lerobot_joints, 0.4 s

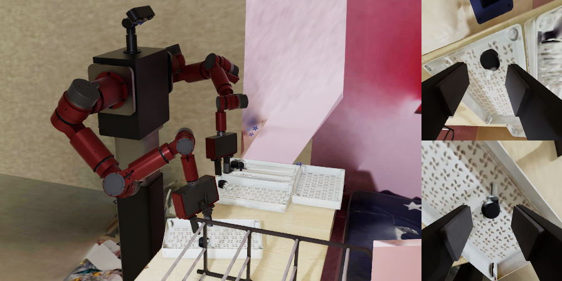R joints 142 -80 65 78 25 -111 -131, 466 -446 77, 19 1 -98, -42 -90 -10, 45. L joints -19 115 52 -50 31 -54 -31, 388 -10 79, 9 -14 -99, 34 93 -10, 44. Camera 938 -1681 851, -32 88 -34, 94 34 0
{"right_j1.pos": 141.7, "right_j2.pos": -80.2, "right_j3.pos": 65.3, "right_j4.pos": 77.9, "right_j5.pos": 25.4, "right_j6.pos": -111.1, "right_j7.pos": -131.1, "right_grip.pos": 58, "left_j1.pos": -18.7, "left_j2.pos": 114.7, "left_j3.pos": 52.2, "left_j4.pos": -50.1, "left_j5.pos": 30.8, "left_j6.pos": -53.7, "left_j7.pos": -30.7, "left_grip.pos": 56}

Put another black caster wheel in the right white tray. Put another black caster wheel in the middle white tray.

{"right_j1.pos": 141.8, "right_j2.pos": -80.2, "right_j3.pos": 65.4, "right_j4.pos": 77.9, "right_j5.pos": 25.4, "right_j6.pos": -111.1, "right_j7.pos": -131.0, "right_grip.pos": 58, "left_j1.pos": -19.1, "left_j2.pos": 114.6, "left_j3.pos": 52.6, "left_j4.pos": -50.6, "left_j5.pos": 30.2, "left_j6.pos": -53.8, "left_j7.pos": -29.1, "left_grip.pos": 54}
